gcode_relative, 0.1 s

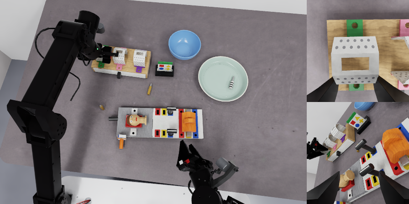R 213 -93 140, 86 35 -37, -8 -62 -78, 52. L 524 246 77, 26 -1 -97, -5 -100 0, 43. Camera 144 5 763, 31 3 -95, 9 -100 0

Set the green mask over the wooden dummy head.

T1 G91 G1 X0.0 Y0.0 Z0.0 A0.0 B0.0 C0.0 S51.8
T2 G91 G1 X-0.1 Y0.9 Z1.2 A0.0 B0.0 C0.0 S0.0
